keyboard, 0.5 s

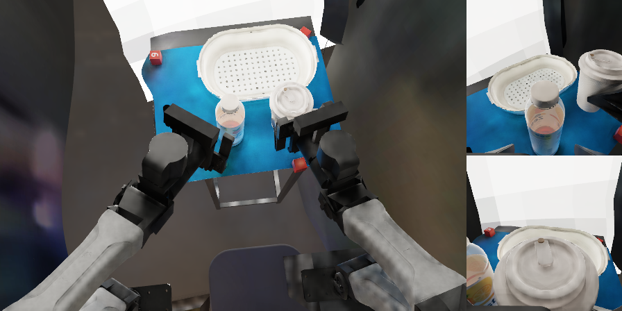R 115 692 307, -36 24 90, 93 3 36, 66. L -49 661 256, 46 37 80, 86 1 -50, 74. Camera 819, -1 95 30, 100 1 0

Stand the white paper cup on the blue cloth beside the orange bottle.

R> d3 f77 s6 k4 l2 x6
